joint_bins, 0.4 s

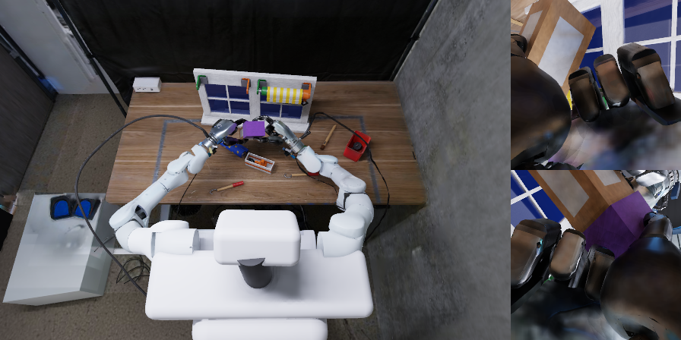R joints -8 -30 -87 -42 9 69 -36, 559 22 243, -5 100 -6, -89 -7 -45, 62, tips -30 -126 247, -28 -202 247, -5 -142 145, 20 -138 143, 37 -147 131. L joints 37 55 44 -100 22 -9 12, 584 65 182, 26 -68 -68, 92 -3 39, 50, tips -46 138 233, -48 201 231, -20 155 132, 0 156 130, 15 166 116. Camera -180 -10 1308, 46 2 -89, 2 -100 -2

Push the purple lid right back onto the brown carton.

128 128 128 128 128 128 127 168 128 128 128 128 128 128 128 128 128 128 128 128 128 128 128 128 128 128 127 128 129 128 80 128 128 128 128 128 128 128 128 128 128 128 128 128 128 128
